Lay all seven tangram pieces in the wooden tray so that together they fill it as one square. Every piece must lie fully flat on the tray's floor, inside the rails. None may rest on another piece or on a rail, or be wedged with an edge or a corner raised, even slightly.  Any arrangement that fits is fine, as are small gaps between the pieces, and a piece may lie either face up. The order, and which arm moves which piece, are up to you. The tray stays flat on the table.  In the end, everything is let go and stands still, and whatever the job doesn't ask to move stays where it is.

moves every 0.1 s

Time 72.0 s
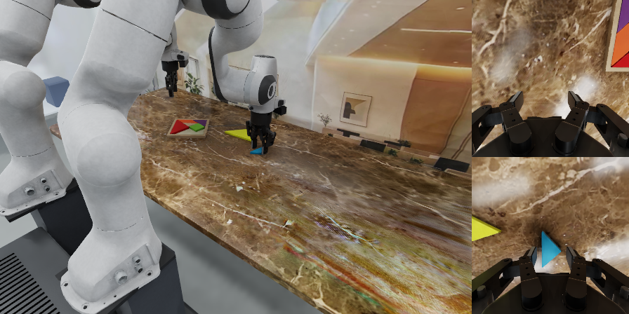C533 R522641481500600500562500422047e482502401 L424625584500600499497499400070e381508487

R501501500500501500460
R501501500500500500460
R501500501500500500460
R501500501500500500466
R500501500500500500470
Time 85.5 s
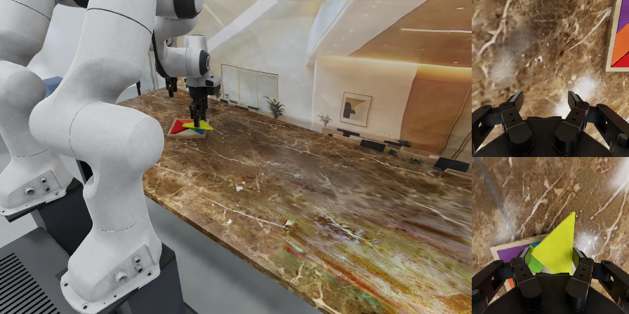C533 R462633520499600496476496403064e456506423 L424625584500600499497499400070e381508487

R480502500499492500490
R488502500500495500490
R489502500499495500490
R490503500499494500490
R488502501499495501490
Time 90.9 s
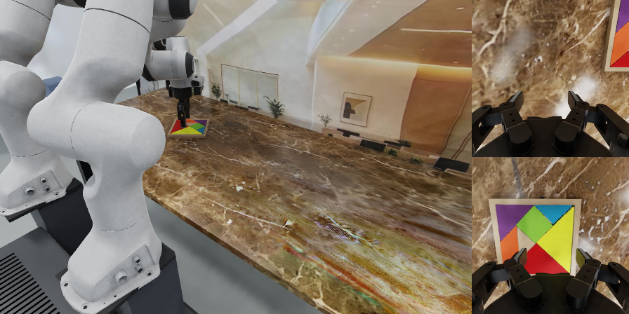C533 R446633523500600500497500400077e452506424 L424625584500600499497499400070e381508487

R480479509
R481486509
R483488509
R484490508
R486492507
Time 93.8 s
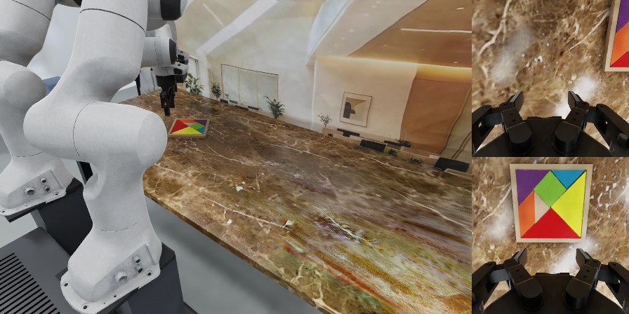C533 R431625530500600500497500400077e446507426 L424625584500600499497499400070e381508487

done
